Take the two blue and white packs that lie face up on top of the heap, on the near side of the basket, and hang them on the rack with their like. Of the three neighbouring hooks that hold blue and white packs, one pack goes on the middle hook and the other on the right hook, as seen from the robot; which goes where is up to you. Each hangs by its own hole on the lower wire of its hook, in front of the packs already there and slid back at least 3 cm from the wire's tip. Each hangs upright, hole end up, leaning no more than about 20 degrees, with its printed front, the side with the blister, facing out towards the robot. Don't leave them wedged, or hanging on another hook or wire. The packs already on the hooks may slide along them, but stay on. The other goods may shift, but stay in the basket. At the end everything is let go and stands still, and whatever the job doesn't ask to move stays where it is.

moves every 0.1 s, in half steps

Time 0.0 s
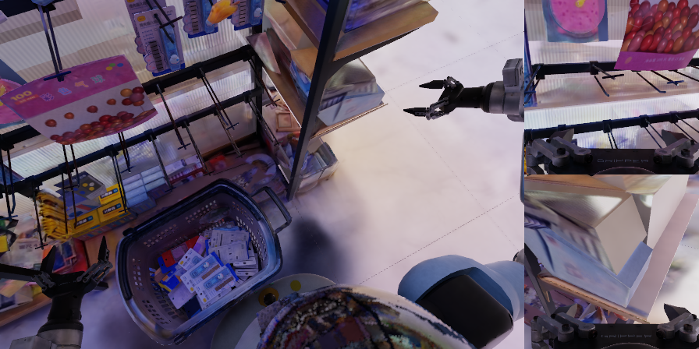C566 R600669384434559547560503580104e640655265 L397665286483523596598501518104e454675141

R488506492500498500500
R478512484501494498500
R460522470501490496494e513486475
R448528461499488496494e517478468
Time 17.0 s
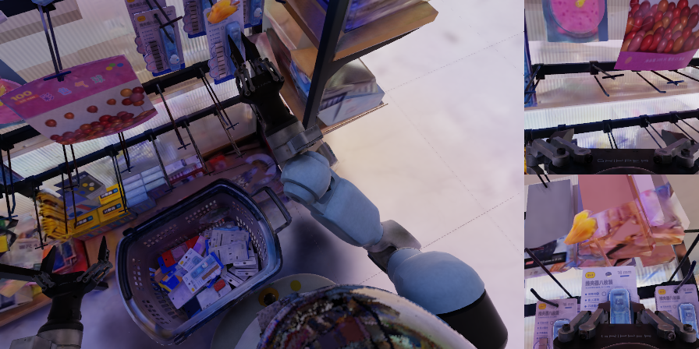C566 R484600366455456577582514556024e580695283 L397665286483523596598501518104e454675141

R491504508
R492504510
R492504510e504492514
R491504508e506492515
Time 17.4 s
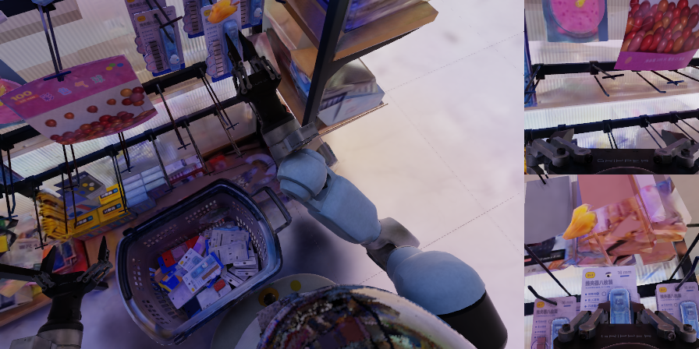C566 R483600368455455577582515556024e579694284 L397665286483523596598501518104e454675141

R490506509
R490506509
R496504507
hold
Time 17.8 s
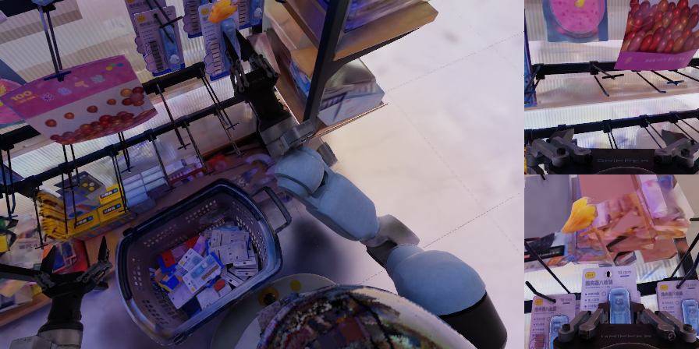C566 R482601369455456578582514556024e579693286 L397665286483523596598501518104e454675141

hold
hold
R494504504
R490506509
R489508513
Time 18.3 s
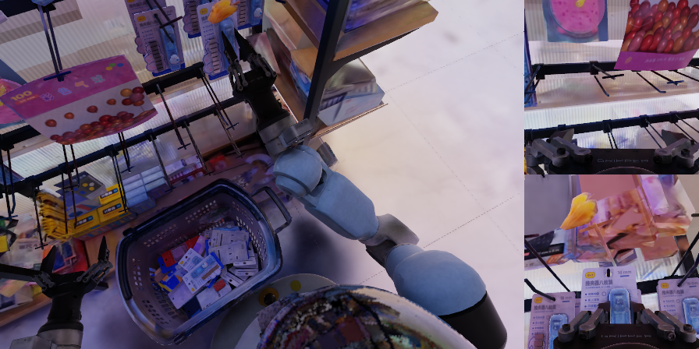C566 R481602370455456577582514556024e579693286 L397665286483523596598501518104e454675141

R489508515
R489508515
R489508513
R487504519507502504490
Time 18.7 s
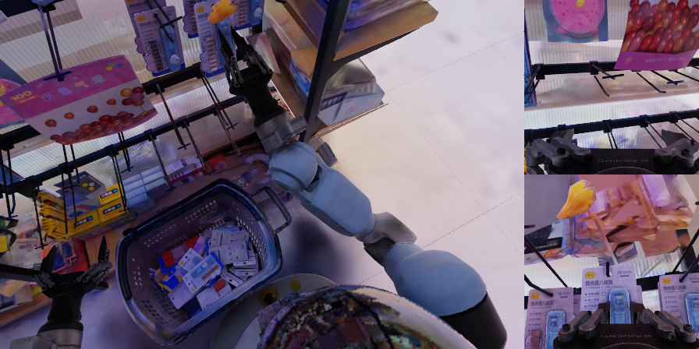C566 R479602373456454577582514556024e578693287 L397665286483523596598501518104e454675141

R487504525514504509490
R489510521509504505490e501492515
R492508518508504503490e503492516
R492502516509502503490
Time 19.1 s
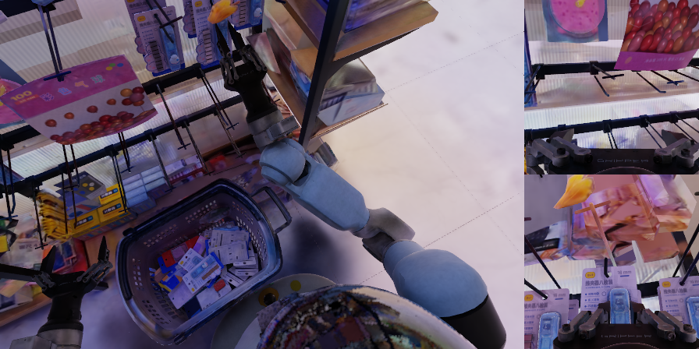C566 R477603377460446574582514555024e577692290 L397665286483523596598501518104e454675141

R492508518508502503490
R492506516508502503490
R494504513506502502490
R494504513506502502490
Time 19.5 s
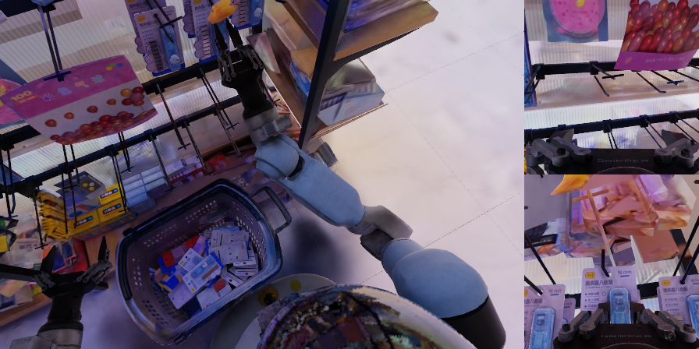C566 R476603380462442572583513555024e575692291 L397665286483523596598501518104e454675141

R492502512505502504490
R492506510504502501490
R496504505502502501518e504492512
R499502502500502500518e509492511
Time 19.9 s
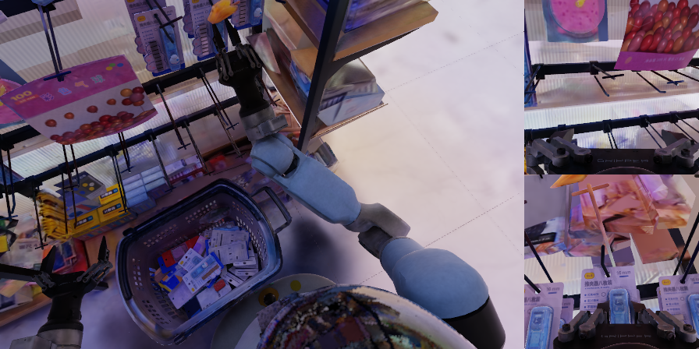C566 R476604381464439571583513554031e574691292 L397665286483523596598501518104e454675141

R498502499500500500515
R498502499500500500505
hold
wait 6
R507512479
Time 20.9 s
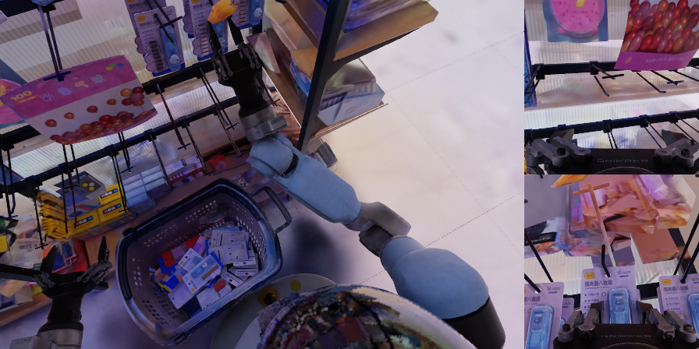C566 R476604381464439571583513553040e575691292 L397665286483523596598501518104e454675141

R517522457
R520532439
R522530434501496498500
R522534434
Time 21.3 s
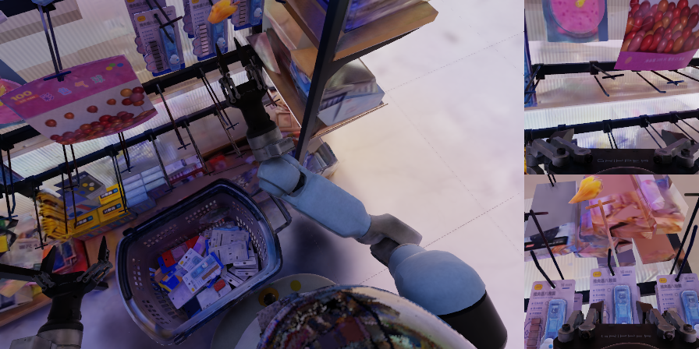C566 R480610370463439570583512554040e583693285 L397665286483523596598501518104e454675141

R517520457
R517526463499492497500
R529536459498488493500
R535548453499488489500e585486446
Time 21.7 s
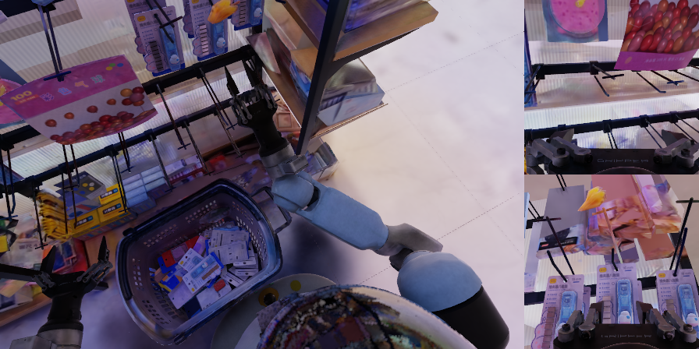C566 R484617362456441568580509559040e595692278 L397665286483523596598501518104e454675141

R524528466500492494500e551492460
R525534475499488491500
R533544471500482487500
R539552473499482483500
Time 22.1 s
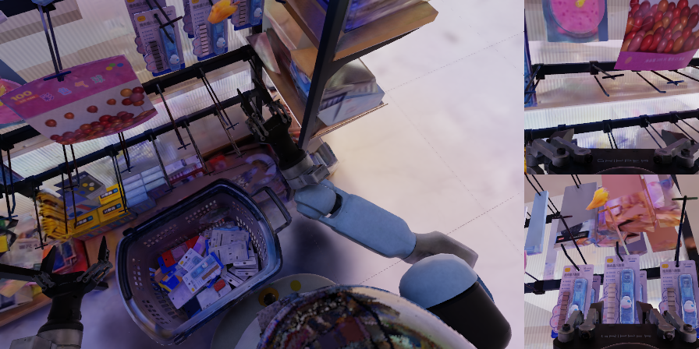C566 R490626356445446563574503567040e611685273 L397665286483523596598501518104e454675141

R533554471499480483500
R532554468499478483500
R528554473499482483500
R525554470499482483500e561436481
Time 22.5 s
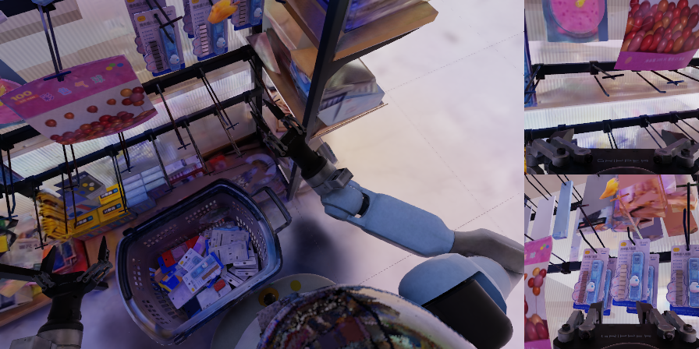C566 R496636350430453554564494577040e629670271 L397665286483523596598501518104e454675141

R523560468500480481500e555436480
R523558476500482481500
R517560474500482481500
R513564468500482481500e527458488
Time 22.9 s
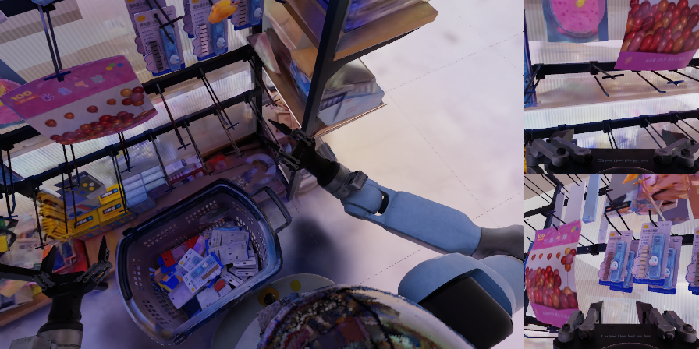C566 R499648344418463543551486585040e638658269 L397665286483523596598501518104e454675141

R510562472500484481500e519476481
R507560473502486482500
R503562467504484480500
R499564466503484480500
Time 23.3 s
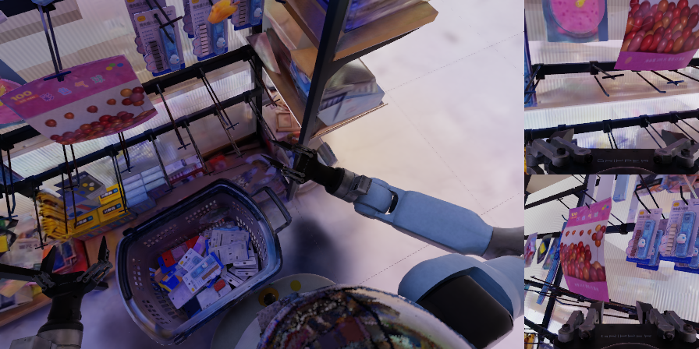C566 R500660337409474532538478590040e641653268 L397665286483523596598501518104e454675141

R492564466502484482500e499508483
R487564462504484480500e493524477
R487562468504488482500
R494536481502492488500
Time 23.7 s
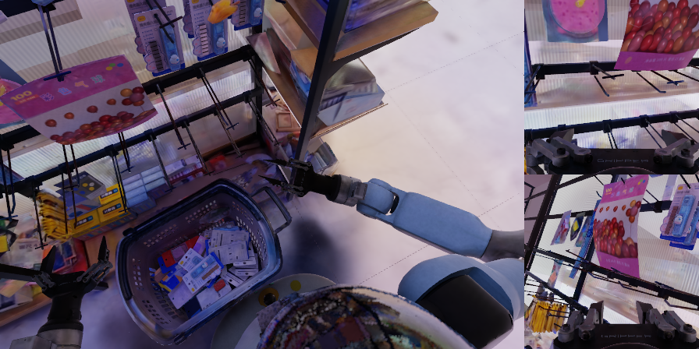C566 R498672330404486522525472592040e640654266 L397665286483523596598501518104e454675141

R486536478502492488500
R477548469505488485500e488526492
R470558463506486483500e484534490
R482534479504494489500
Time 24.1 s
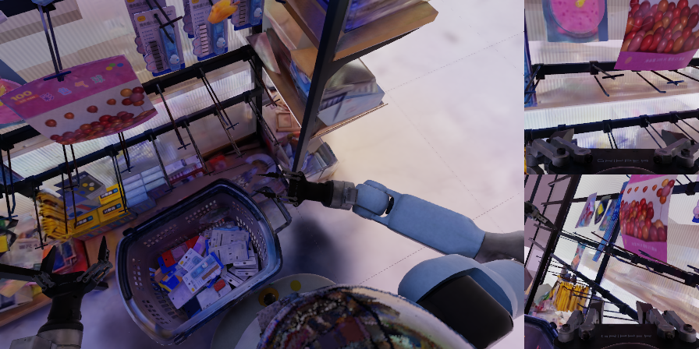C566 R493682324401496514515466593040e639658266 L397665286483523596598501518104e454675141

R480532478504494489500
R473544468505490485500
R467552459506486483500
R479532476503492491500
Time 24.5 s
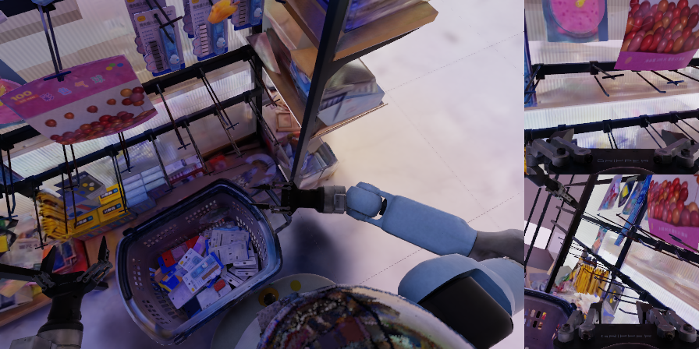C566 R489690318400506507505462592040e637660268 L397665286483523596598501518104e454675141

R479532476503492491500e484526499
R473548468505490485500
R466552463506488483500
R477532475504492489500
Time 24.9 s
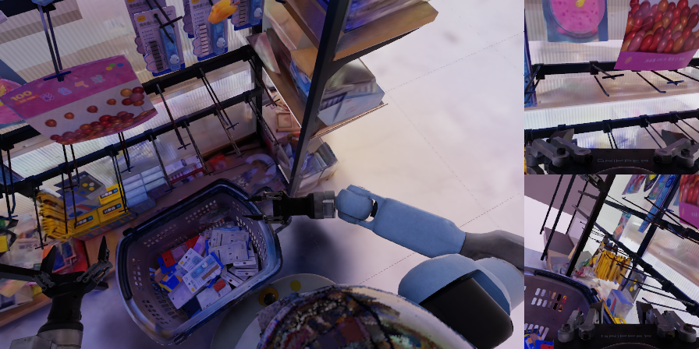C566 R484700312401517501494459591040e633665268 L397665286483523596598501518104e454675141

R476532477505492491500
R473546468507490485500
R467554461506488483500
R477530475503492491500
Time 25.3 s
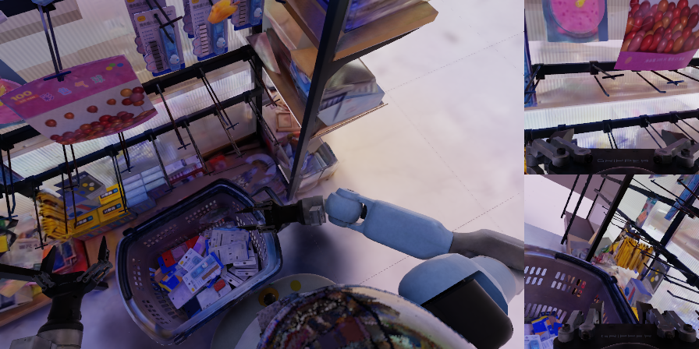C566 R479709306404527495484456588040e629670270 L397665286483523596598501518104e454675141

R476532477501492490500
R472548470503490484500
R466554463506488483500
R477534475504492489500
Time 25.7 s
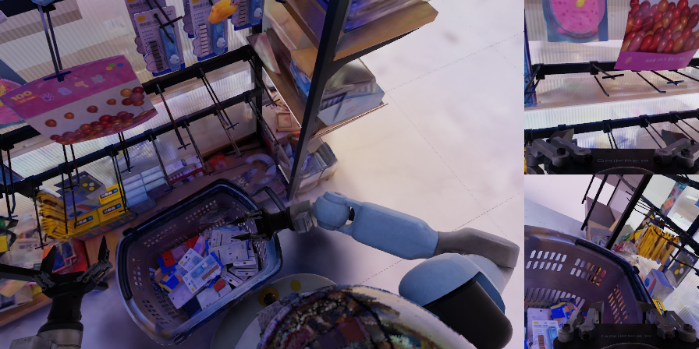C566 R474718301408537490473456585040e624675273 L397665286483523596598501518104e454675141

R475534479502492488500e470530502
R470550475501490484500e458536505
R463554471501490484500
R477536482502494488500
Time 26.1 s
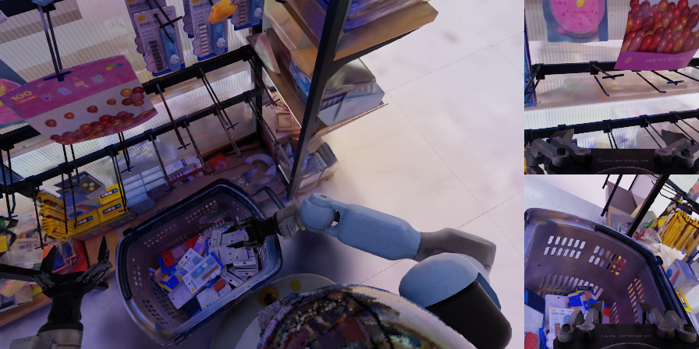C566 R469728296413547485463458583040e616681274 L397665286483523596598501518104e454675141

R476538484500494487500
R470552482499492483500
R464560475500492481500
R475540485500494487500
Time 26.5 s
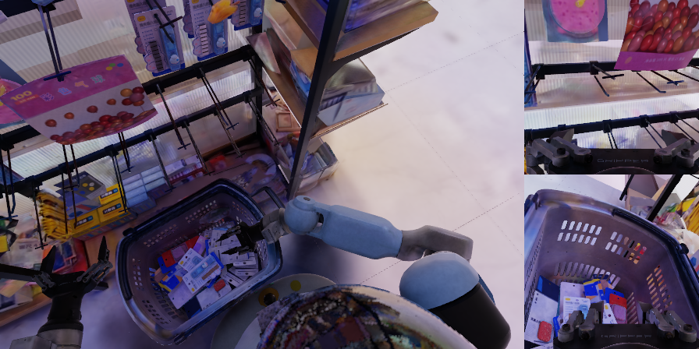C566 R464738292420557481454462581040e608686278 L397665286483523596598501518104e454675141

R475540485498494487500
R472554490498494480500
R464562482497492478500
R475542492496496486500
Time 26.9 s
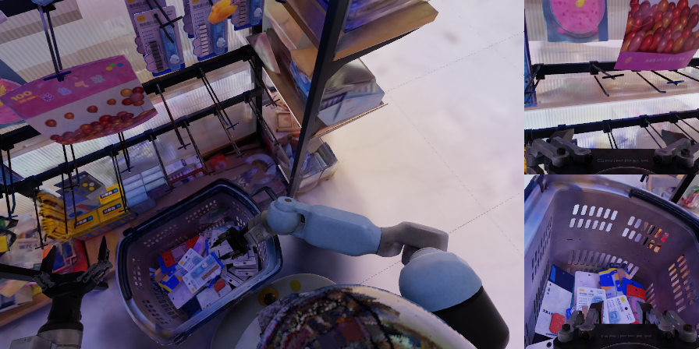C566 R458748290429566477446470579040e597690282 L397665286483523596598501518104e454675141

R475542494496496486500
R473558493494496479500
R463562490495494477500
R478542497497496484500
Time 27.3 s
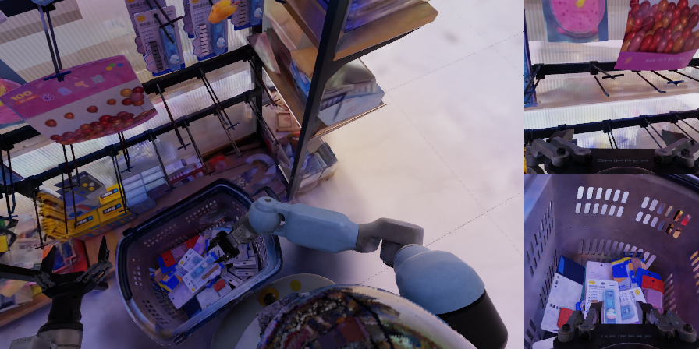C566 R453759288439574473441480578040e585692285 L397665286483523596598501518104e454675141

R480540497496498486500e447510506
R480544497497498484500e441510506
R475542494496496486500
R484534499496496486500
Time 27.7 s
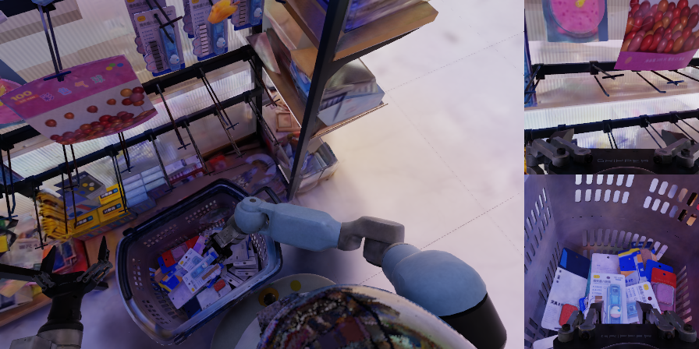C566 R449767287448580470437488577040e575694287 L397665286483523596598501518104e454675141

R487530500497498489500
R490516499
R492514497497500495500
R492512497497500495500
